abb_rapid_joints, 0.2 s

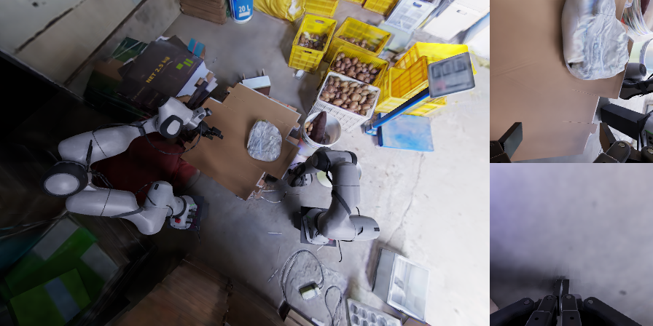R joints 5 79 4 -120 -4 196 62, 348 -365 17, -6 8 -100, -79 -61 0, 4. L joints 87 45 -105 -140 15 133 -22, 429 232 614, -8 -54 -84, -13 -83 54, 88. Camera 63 -2 1476, 25 6 -97, 10 -99 -3
T_ROB_R: MoveAbsJ [5.2,79.1,3.9,-119.7,-4.2,195.7,61.6], vmax, fine, tool0;
T_ROB_R: g_MoveTo 4.4;
T_ROB_L: MoveAbsJ [86.6,44.7,-105.2,-140.3,14.8,132.9,-22.5], vmax, fine, tool0;
T_ROB_L: g_MoveTo 88.4;

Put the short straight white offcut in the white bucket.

T_ROB_R: MoveAbsJ [0.7,72.3,5.5,-128.0,-1.9,197.6,65.5], vmax, fine, tool0;
T_ROB_R: g_MoveTo 0.0;
